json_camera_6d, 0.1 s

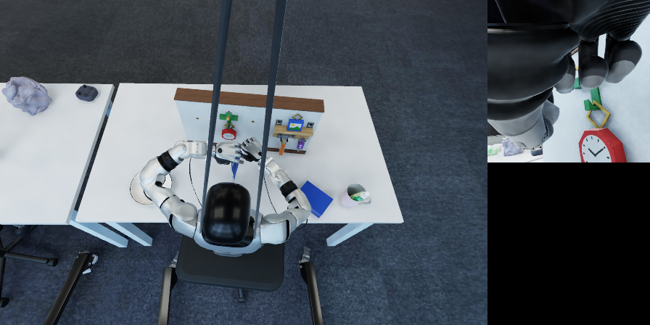R -27 -53 1033, -88 14 46, -37 -81 -45, 16, tips -41 79 127, -38 108 127, -32 75 77, -47 78 73, -57 81 60. L -37 -3 929, 18 43 88, 98 -6 -18, 36, tips 12 73 133, 10 122 131, 14 81 76, 29 84 75, 42 84 66. Camera 1057, 2 -48 -88
{"right": {"position": [-0.027, -0.053, 1.033], "rotation": [-0.311, 0.567, -0.763, -0.366, -0.812, -0.454], "gripper": 0.016, "thumb": [-0.041, 0.079, 0.127], "index": [-0.038, 0.108, 0.127], "middle": [-0.032, 0.075, 0.077], "ring": [-0.047, 0.078, 0.073], "little": [-0.057, 0.081, 0.060]}, "left": {"position": [-0.037, -0.003, 0.929], "rotation": [0.026, -0.900, 0.435, 0.983, -0.057, -0.177], "gripper": 0.036, "thumb": [0.012, 0.073, 0.133], "index": [0.010, 0.122, 0.131], "middle": [0.014, 0.081, 0.076], "ring": [0.029, 0.084, 0.075], "little": [0.042, 0.084, 0.066]}}

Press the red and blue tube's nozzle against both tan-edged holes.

{"right": {"position": [-0.027, -0.052, 1.033], "rotation": [-0.311, 0.567, -0.763, -0.366, -0.812, -0.454], "gripper": 0.000, "thumb": [-0.041, 0.078, 0.127], "index": [-0.038, 0.107, 0.127], "middle": [-0.032, 0.075, 0.077], "ring": [-0.047, 0.078, 0.073], "little": [-0.057, 0.081, 0.060]}, "left": {"position": [-0.035, 0.000, 0.938], "rotation": [0.023, -0.901, 0.434, 0.983, -0.058, -0.174], "gripper": 0.040, "thumb": [0.012, 0.074, 0.133], "index": [0.010, 0.122, 0.131], "middle": [0.014, 0.081, 0.076], "ring": [0.029, 0.084, 0.075], "little": [0.042, 0.084, 0.066]}}
